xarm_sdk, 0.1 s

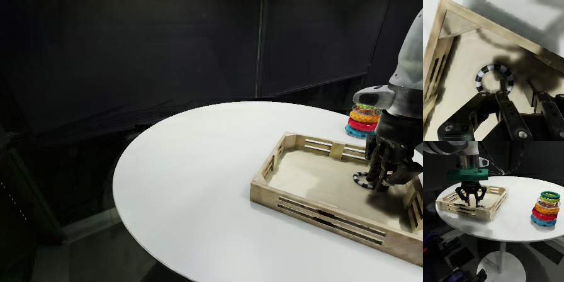R 402 85 28, -1 1 -100, -78 63 1, 32. Camera 281 573 350, 76 -43 -48, -51 -86 -5
arm.set_servo_cartesian([402.0, 84.7, 28.3, 179.5, 0.1, -129.1])
arm.set_gripper_position(314)

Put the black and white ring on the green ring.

arm.set_servo_cartesian([403.9, 82.2, 18.9, 180.2, -0.1, -128.6])
arm.set_gripper_position(307)
